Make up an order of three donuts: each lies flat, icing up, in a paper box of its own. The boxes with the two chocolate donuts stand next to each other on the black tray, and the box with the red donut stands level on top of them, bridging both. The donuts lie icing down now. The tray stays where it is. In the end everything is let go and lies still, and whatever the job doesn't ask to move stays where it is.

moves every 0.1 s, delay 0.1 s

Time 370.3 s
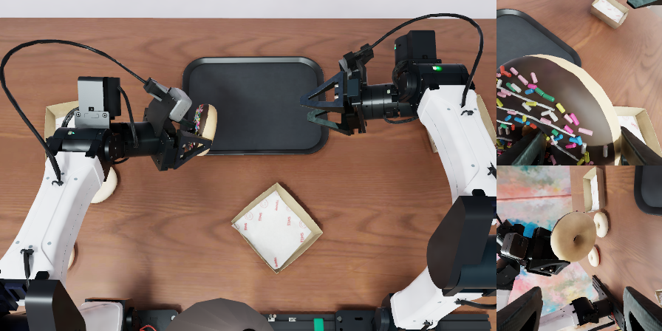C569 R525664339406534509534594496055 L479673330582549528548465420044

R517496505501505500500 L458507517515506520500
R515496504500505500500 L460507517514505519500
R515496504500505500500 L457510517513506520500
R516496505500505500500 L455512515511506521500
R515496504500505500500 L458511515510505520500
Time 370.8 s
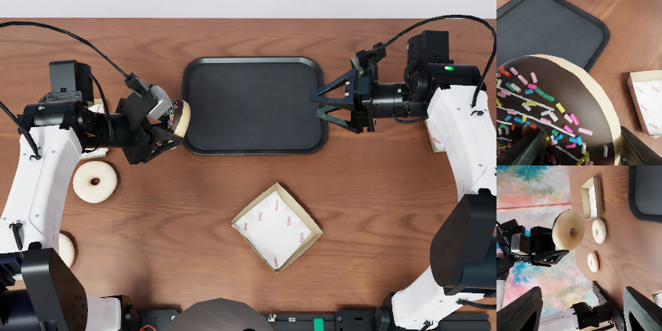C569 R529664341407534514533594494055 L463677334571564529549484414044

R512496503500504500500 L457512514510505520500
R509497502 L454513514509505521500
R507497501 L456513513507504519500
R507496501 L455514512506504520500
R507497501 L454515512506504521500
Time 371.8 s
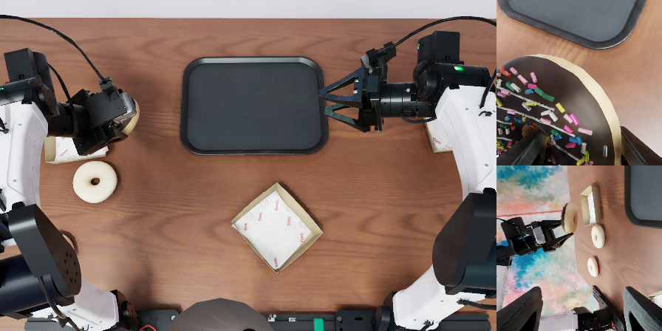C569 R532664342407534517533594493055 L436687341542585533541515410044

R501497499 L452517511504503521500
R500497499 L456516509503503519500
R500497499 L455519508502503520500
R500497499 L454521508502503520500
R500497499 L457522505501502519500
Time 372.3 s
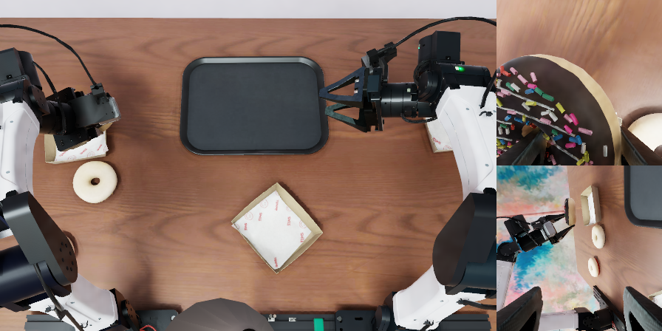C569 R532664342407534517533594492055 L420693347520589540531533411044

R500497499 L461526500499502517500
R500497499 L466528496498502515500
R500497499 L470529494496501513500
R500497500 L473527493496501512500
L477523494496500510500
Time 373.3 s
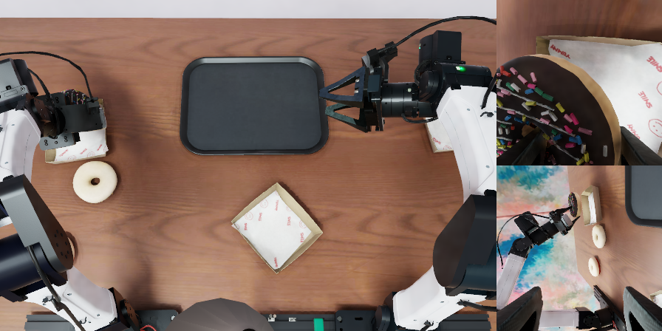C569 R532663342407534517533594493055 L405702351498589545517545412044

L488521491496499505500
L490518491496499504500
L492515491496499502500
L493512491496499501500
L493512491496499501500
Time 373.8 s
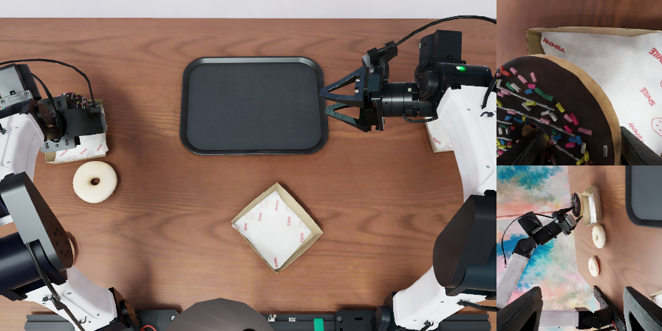C569 R532663342407534517533594493055 L404704351495589545515545412044

L493512492496499501500
L493512492496499501500
L494510493497499501500
L495505495
L497502498
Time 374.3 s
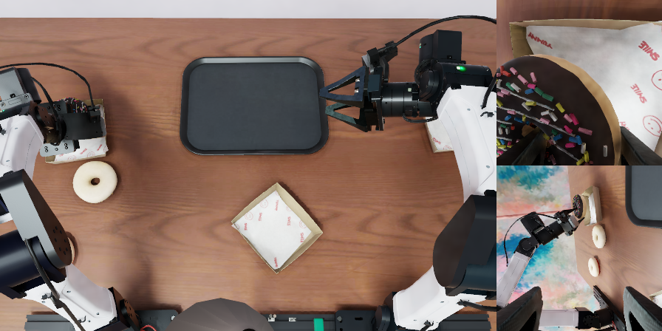C569 R532663342407534517533594493055 L403707349494591542515542411044

hold
hold
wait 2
L501509501498500499500
L502518502497500497500
L502524502496500497500
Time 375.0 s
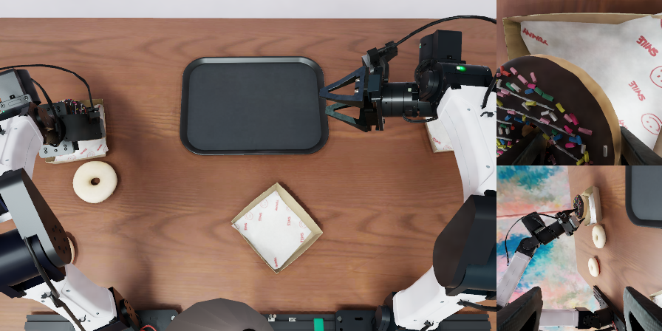C569 R532663342407534517533594493055 L403709349494591541515541410044

L502524502496501497500
L502518502497501498500
L502515502
L501510503499501498500
L502510502
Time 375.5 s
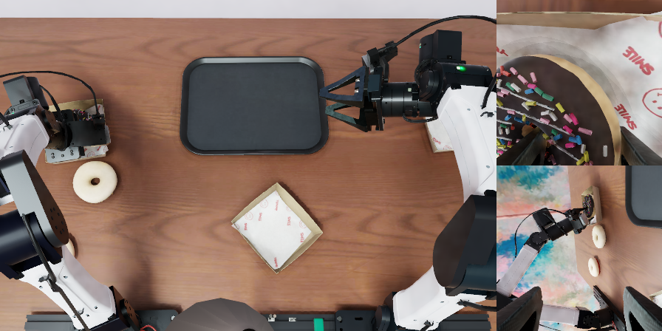C569 R532663342407534517533594493055 L403719349496593536516536408044

L502509502
L502511501
L503511499498501498500
L504510497497500498500
L504510497497500498514
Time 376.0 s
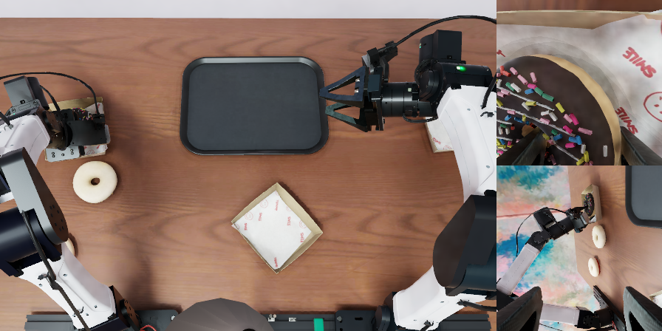C569 R532663342407534517533594493055 L402719350496593537515538409044

L504510497497500498509
L504510497497500498500
L504509496497500498500
L504508497497500498500
L504507497497500498500
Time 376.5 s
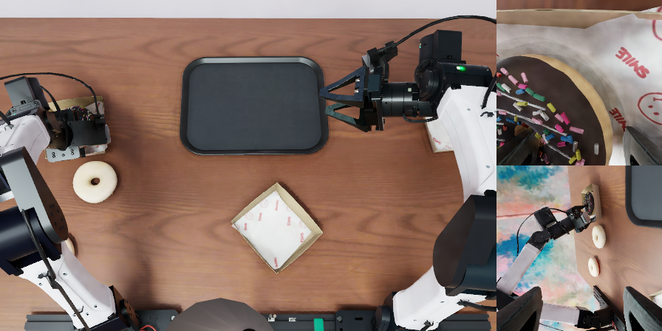C569 R532663342407534517533594493055 L402720350496593537515537409053

L503507498498500498500
L503499499499500499500
L503491500501500499500
L503485500502500500500
L503479500
L503468500505500501500
L501457503508500502500
L503448500509493503500
L506443497509487503500
L512449486508481502500
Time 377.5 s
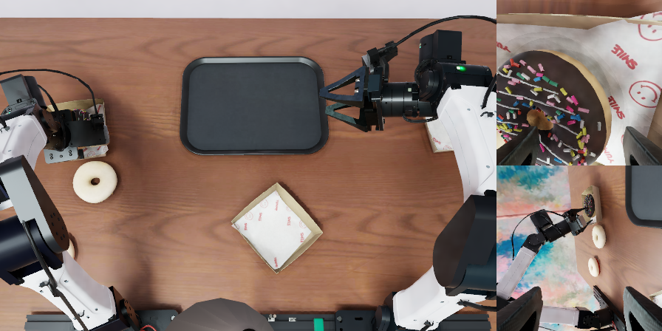C569 R532663342407534517533594493055 L403714347496593536518536408053

L518460477506477501500
L500500500500500500500
L500500500500500500500
L499499504
L502483504505500501500
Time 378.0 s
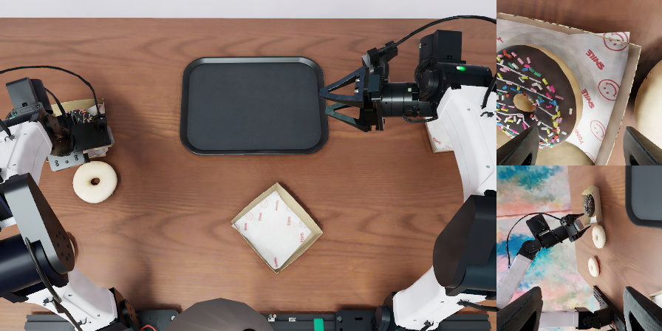C569 R532663342407534517533594493055 L406712341493595532529532410053

L501481505506500502500
L501481505506500502500
L503472501506501502500
L504463497507502503500
L509462485508503504500
L514468475508505504500
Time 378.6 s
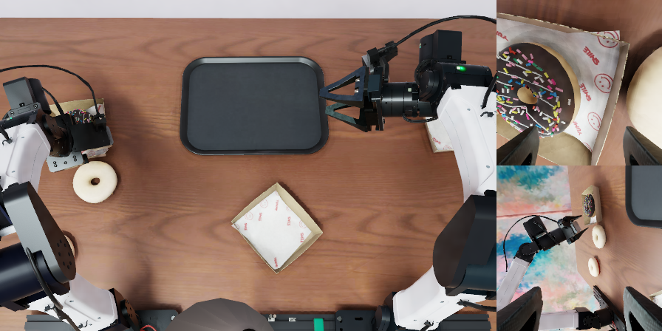C569 R532663342407534517533594493055 L407707339492594534529534411053

L514477472506505504500
L514486473506505504500
L514493474506505503500
L513497476505505503500
L511495483506505503500
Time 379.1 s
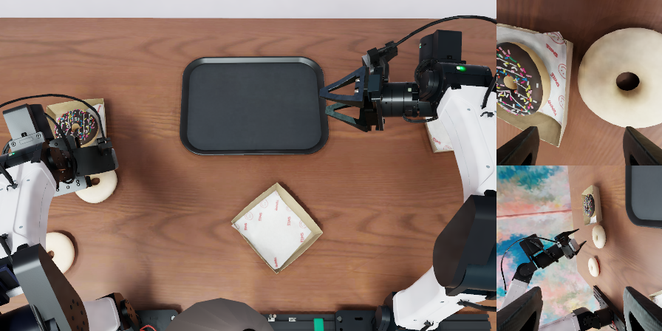C569 R532663342407534517533594493055 L413704325490592538524540411053

L509494488506504503500
L507493494505503502500
L505495498505503502500
L504498500505503502500
L505500499504504502500
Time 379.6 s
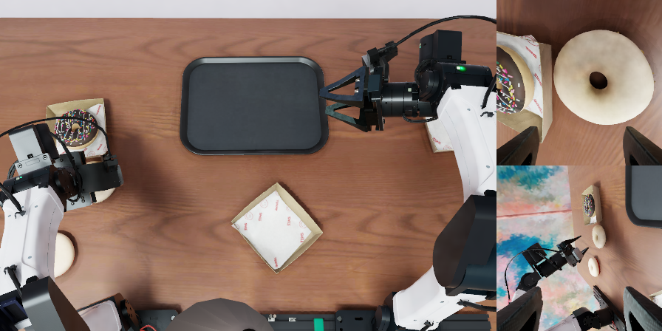C569 R532663342407534517533594493055 L415705321489591541522542412053

L505500499504504502500
L505499500504503502500
L505499500504503501500
L504498501504503501500
L504495503504503501500
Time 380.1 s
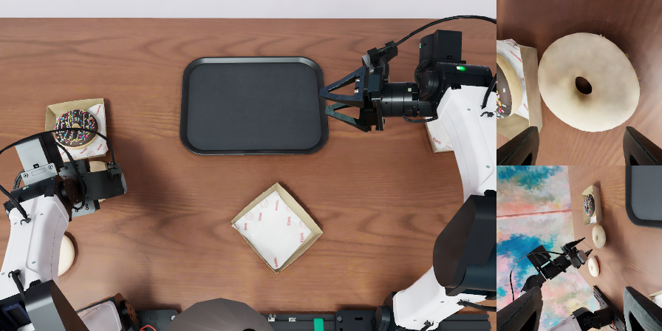C569 R532663342407534517533594493055 L416708318489590541520543412053

L503493504504503501500
L503492505505503501500
L503492505505502501500
L503492505504502501500
L503493504503502500500
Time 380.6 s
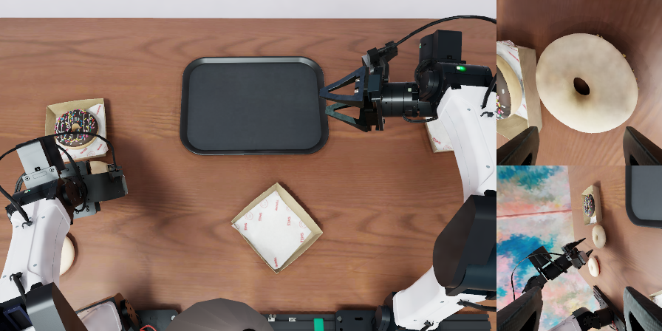C569 R532663342407534517533594493055 L416708318489590543519544412053

L503496503
L502497503
L501498502
L500498502
L500498501
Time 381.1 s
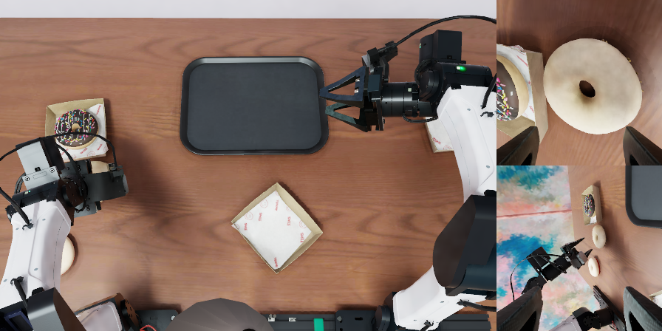C569 R532663342407534517533594493055 L417707319490589545518546413053

L499498501
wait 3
R498497499499499501500 L502510500497500498500
R496494498498498501500 L504522498493501496500
R495491499498498501500 L504526498492501495500
R494492500498497501500 L503525498493501496500
R488498497496496501500 L502518500496501498500
R482504496495495502500 L501516499496500498500
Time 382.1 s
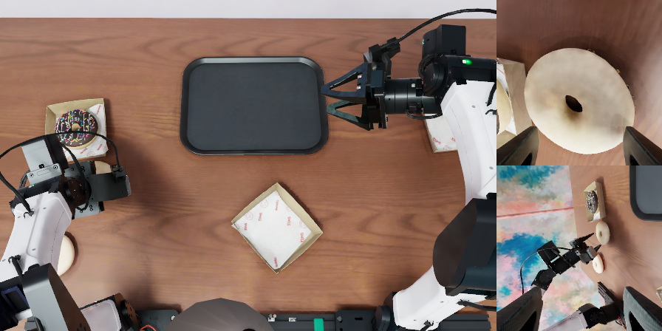C569 R532658341407534516533594491055 L417713319493591540518541410053

R477508494493494502500 L502516497496500498500
R475509493490494502500 L502515497496500498500
R474511494489494503500 L502512496496500499500
R473511494488494503500 L502512495496500498500
R472511494488494503500 L502512495496500498495
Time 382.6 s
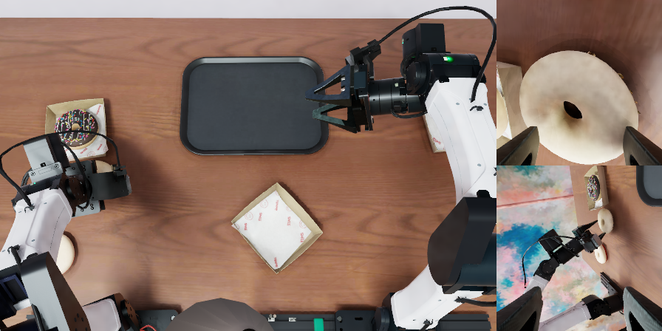C569 R524660338406534506533593487055 L417714320494592539518540410053

R472511495488494503500 L502512495496500498495
R476509497489495503500 L502512495496500499490
R479507499491496503500 L502511495496500499490
R482505500492497503500 L502510495496500499490
R482504500493497502500 L502510495497500499490
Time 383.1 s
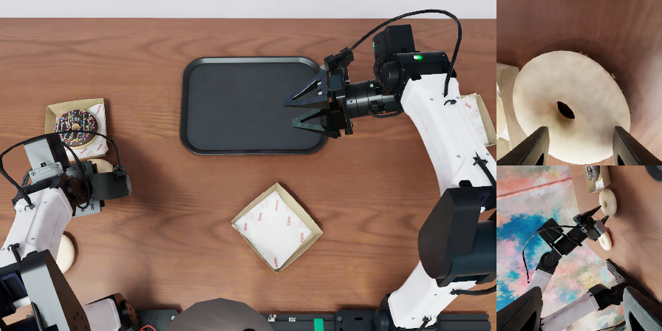C569 R516662336406533497533592479055 L417715320494592539518539410037

R486505500494497502500 L501500497499500500490
R490505500495498502500 L501491498502500501490
R493505501496499502500 L501479498505500502490
R494504501496499502500 L501468498508499503490
R494505500496499501500 L507462500507499497490
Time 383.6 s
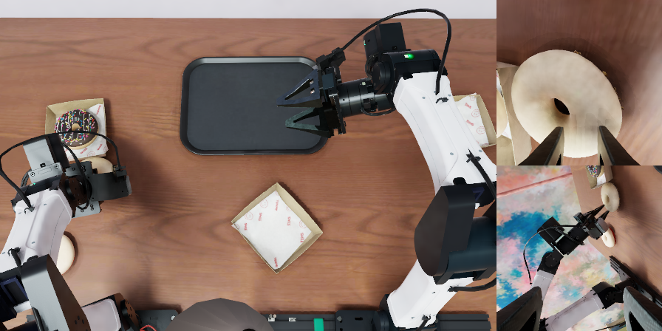C569 R514662336405532495533592477055 L417711320493591541518542411018

R494505500497499501500 L513462501504499489491
R495504500497499501500 L522461508503499483493
R497503500 L528457514506498480495
R499502500 L525465513506498483495
L530468512505498482500
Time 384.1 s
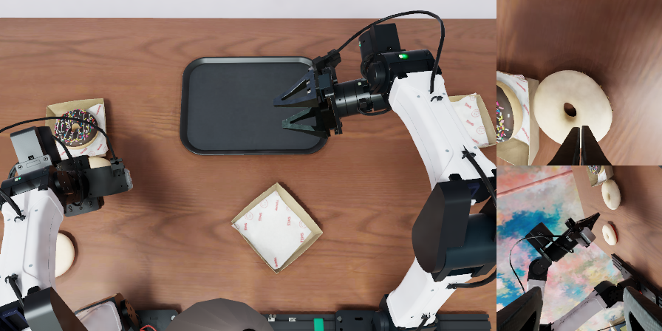C569 R513663336405531493532591475055 L424702318508592539524537410001

L535468511504498480500
L531471510504498483500
L533471510503497481500
L537470509502497479505
L532472509502497482500
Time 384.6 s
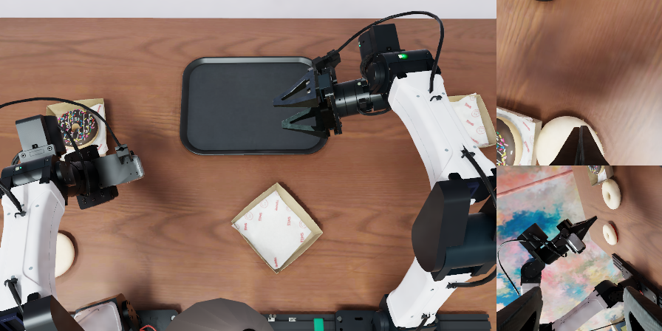C569 R513663336405531493532591475055 L437696320528587540532531410000

L534473508502497480500
L538473507501497478500
L533475506501498481500
L535472507501498480500
L538470509501498478500
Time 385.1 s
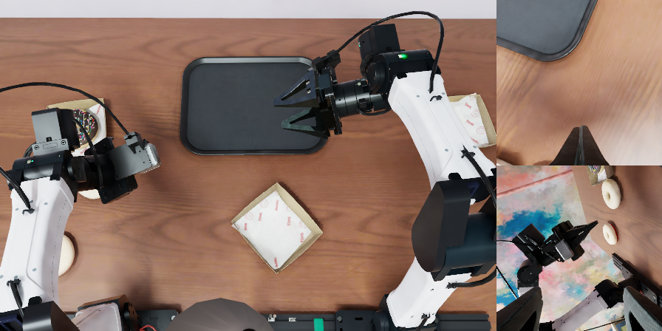C569 R513663336405531493532591474055 L451690322548579539539520410000

L533472508501498481500
L535472507500497479500
L538472506500497478500
L534476503499498480500
L536479497495498479500
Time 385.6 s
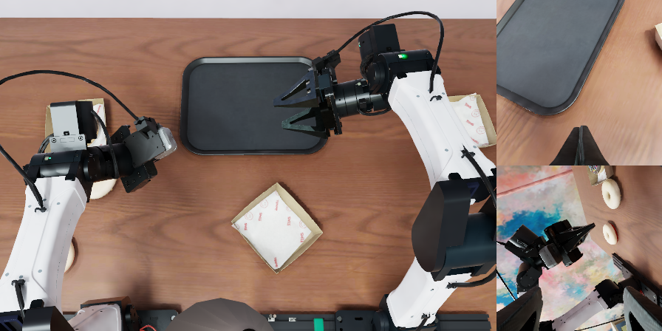C569 R513663336405531493532591474055 L465682327565563542543514411000

L538481496494498477500
L533485494494498480500
L534485492492498479500
L536483494492499477500
L531486493491499480500
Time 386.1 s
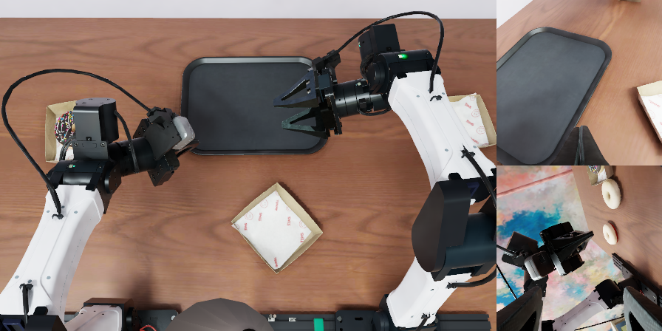C569 R513663336405531493532591474055 L480676329579545543545506411000

L531487492488499480500
L533485494490499479500
L529488494490499481500
L525494493486498483500
L521496496486498485500
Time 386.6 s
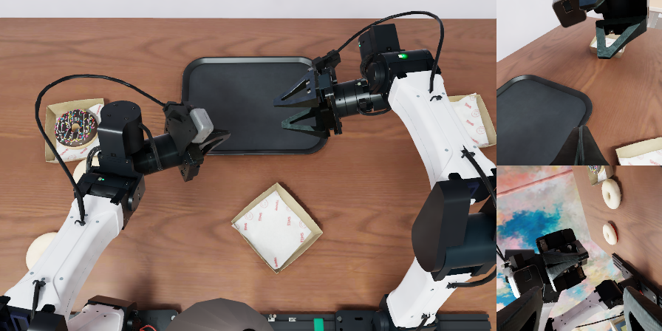C569 R513663336405531493532591475055 L493668329588524540543495410000

L519497498488498487500
L515500500488497489500
L511502501489497492500
L508502503491496494500
L506501503493496495500
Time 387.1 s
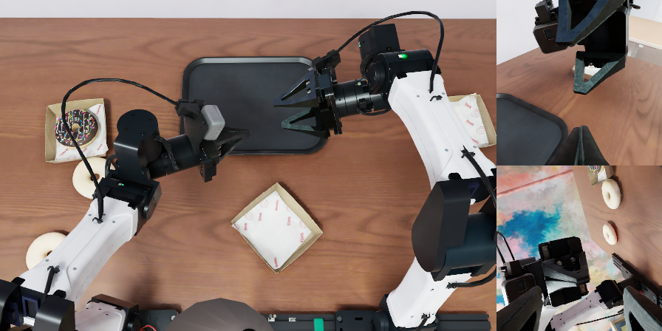C569 R513663336405531493532591475055 L500665328592514537539484409000

L505501503494496495500
L504501504495496495500
L504501504495496496500
L503502503495496497500
L501503503495496498500
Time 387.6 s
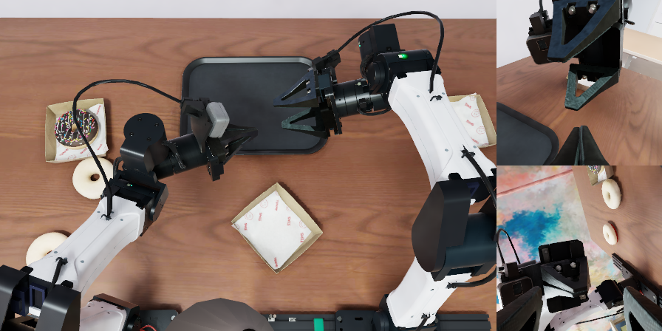C569 R513663336405531493532591475055 L503663328593508536537479410000

L499504504496496499500
L498504504497496499500
L498504503498496500500
L498504503497496500500
L498503502498497500500
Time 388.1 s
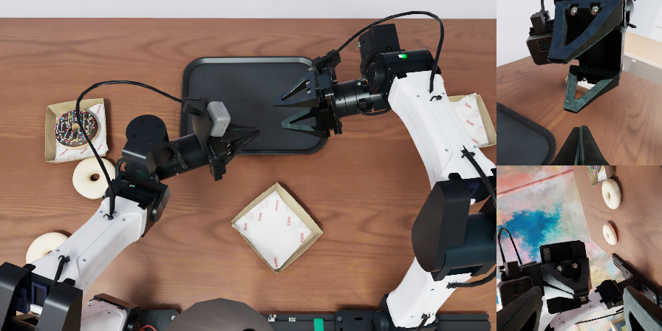C569 R513663336405531493532591475055 L504664328592508538538476411000

L499501502
hold
hold
hold
hold
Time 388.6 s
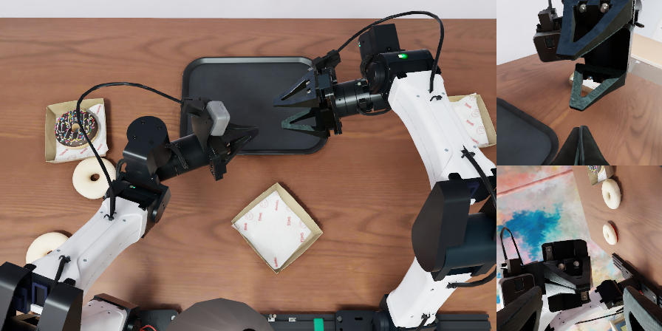C569 R513663336405531493532591475055 L504664329591509540541475412000

hold
L497494499499499502540
L493489499497497505540
L482483501498493508536
L473473506502491509515
L464475510503489511507
L458482513502488513500
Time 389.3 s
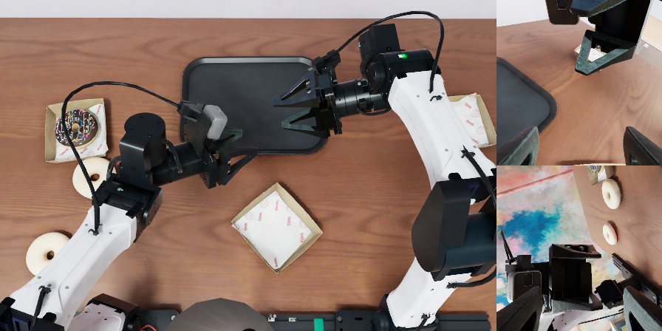C569 R513663336405531493532591475055 L498669325587527541549464421053

L457489513501488515500
L458491513502488516500
L458492513502488517500
L458494514502488517500
L457496514501488518500
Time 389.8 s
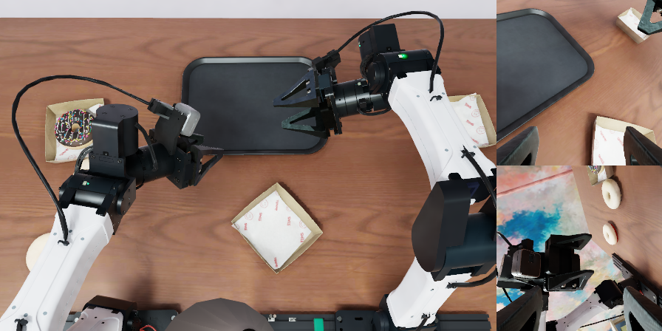C569 R513663336405531493532591475055 L482673325571552547568464436053

L457499514500488518500
L456501514498488518500
L456505514497488518500
L456508514496488519500
L455509514495488519500
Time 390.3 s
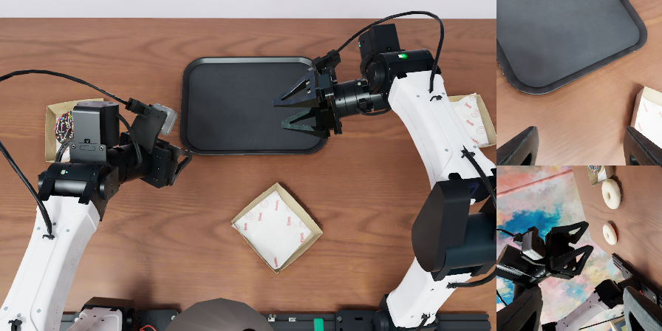C569 R513663336405531493532591475055 L465680325547574548585475454053

L455510514494488519500
L454510513494487519500
L454512512494487519500
L454512512493487520500
L454513511492487520500
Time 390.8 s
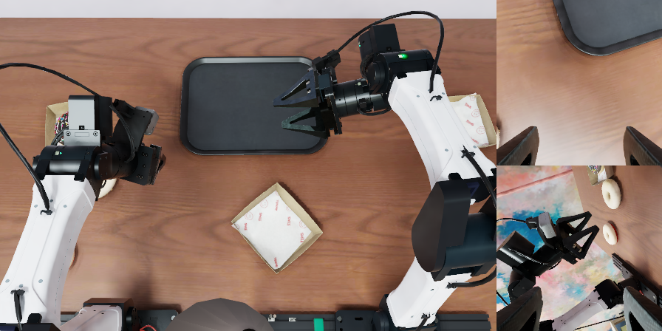C569 R513663336405531493532591475055 L450690325521589539595490471053

L454514511492486520500
L454515510492486520500
L454516509492485519500
L454517509491484519500
L457516509492484518500
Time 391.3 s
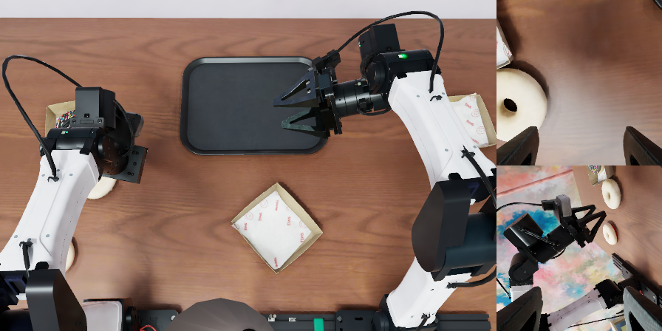C569 R513663336405531493532591475055 L438699325497597526598507483053

L466508509495488514500
L471506509497489513500
L475504510498490511500
L477506509498490510500
L479505509499491509500
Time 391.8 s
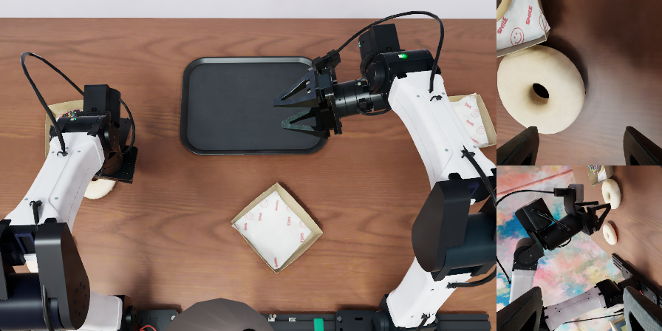C569 R513663336405531493532591475055 L428707325478597512597523493053

L482502510500493508500
L484501511501494507500
L487501512501494506500
L488501512501494506500
L489502512501494505500
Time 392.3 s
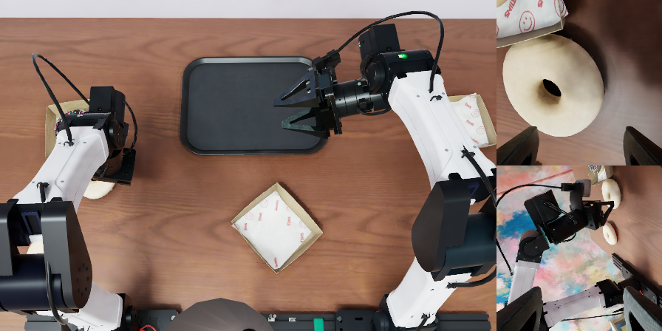C569 R513663336405531493532591475055 L425711324470595505595530497053

L491501512502495505500
L492498512503496504500
L493495512504497503500
L494495512504498502500
L495495512503498502500
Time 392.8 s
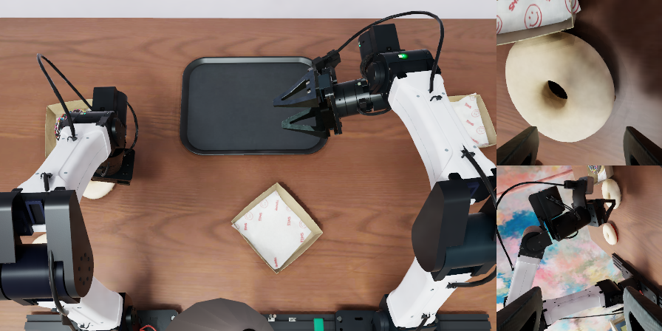C569 R513663336405531493532591475055 L423712324467594503595533499053

L495495512503498501500
L496496509503499501500
L498498505
L498499502
hold
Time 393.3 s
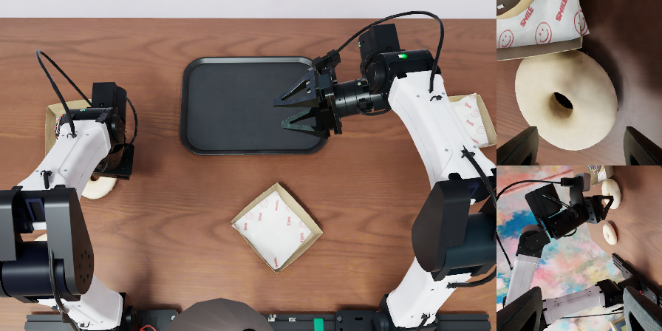C569 R513663336405531493532591475055 L423711327466594505594534501053

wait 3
R500499500503500500500 L498507501498499501500
R500498500505500500500 L497515502497499502500
R500498499508500500500 L497520501496498501500
R501497497509500500500 L498520498496498501500
R501497493510499500500 L499516498496498500500
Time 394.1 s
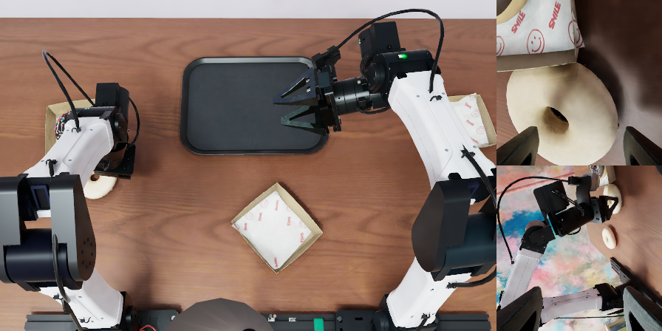C569 R512663337405531495531593480055 L422716328465594503594535501053

R502494491513499500500 L499515497497498500500
R502493490516499500500 L499513498497498500500
R503493489517500500500 L499511498
R504495489517500500500 L499507497498499500495
R504497488516500500500 L500503498499499500495
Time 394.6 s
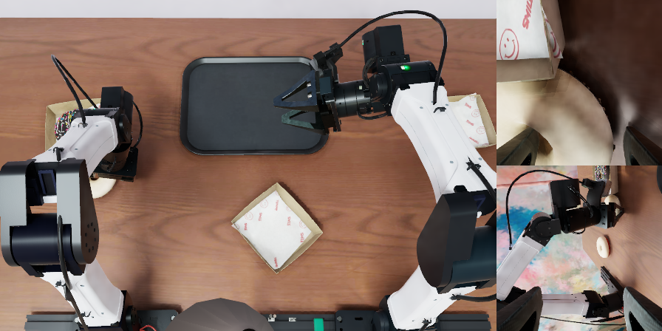C569 R513663337405530500530595499055 L422721328465594499594535500052

R504499489516500499500 L500503498499499500490
R504501489516500499500 L500503498500499499490
R504501490517500499500 L500502498500499499490
R505501490517500500500 L502503498499499498490
R505501490517500500500 L502503497499499498490
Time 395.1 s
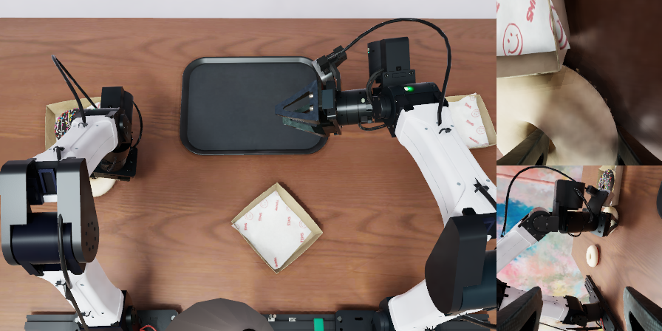C569 R513663335405529506530593521055 L421721328464593499593536501040

R505502490516500500500 L502503498499500498490
R504502490516500499500 L502494499501501499490
R504502491516500499500 L501484500504501499505
R504502491517500499500 L501473500506502499500
R504503491517501499500 L501462499508503500500
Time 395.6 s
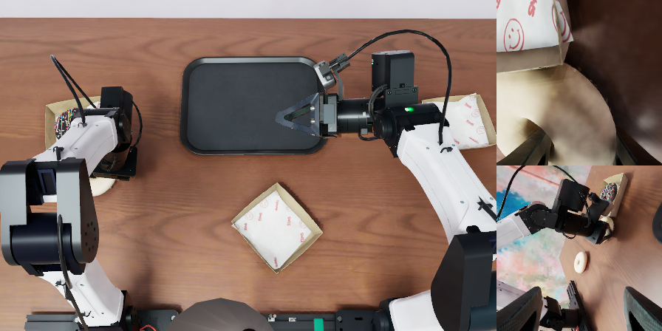C569 R513664334404527510529587539055 L421720328464593500593536502038

R504504491517501500500 L506457500507503495500
R504504491516501500500 L511458500504503489500
R504505491514501499500 L522460504503502483500
R504505491514501499500 L531460508504502479500
R504503492511501499500 L528467509505502483500
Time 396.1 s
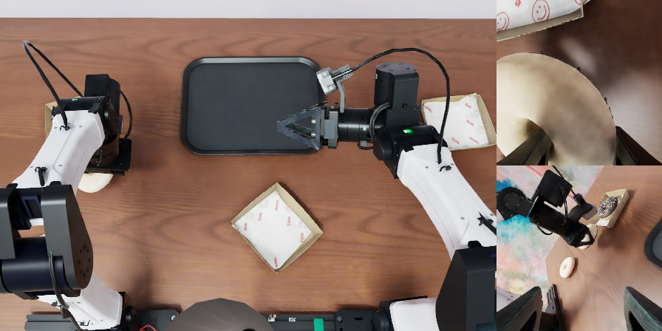C569 R514665333404523516528577558055 L425708327476597501597524502038

R504503492511501499500 L532469509506502482500
R504503493513501499500 L537469506505502480500
R503503493511501499500 L533472505505502483500
R503504493511501499500 L537471506505501481500
R503504493513501500500 L541469504504501479500
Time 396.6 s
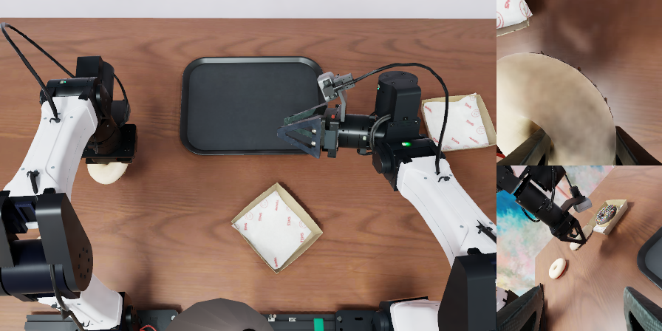C569 R514666332404520518527566570055 L436699329500600502600500503038

R504503493511502500500 L537472504504501482500
R503504493510502499500 L541473504504502481500
R503504493511502499500 L546472503503502479500
R503503494510502499500 L540475502503502482500
R504504494510502500500 L543474502503502480500
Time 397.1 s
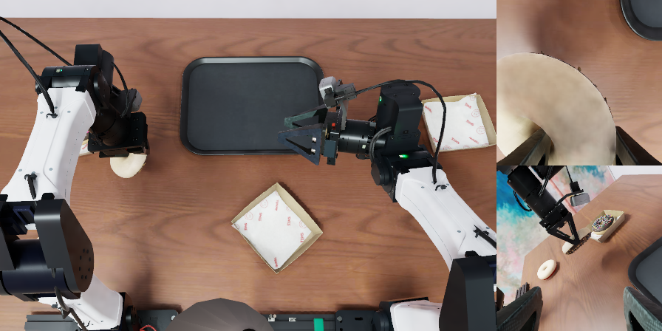C569 R514667331404516521527554580055 L448691331523597504597477503038

R503504494513502500500 L546474501501502478500
R503505493510501499500 L540476501501502481500
R503506493509502499500 L543476501501502480500
R503504494512502500500 L546477500500502478500
R503504494510502500500 L541480499500502481500
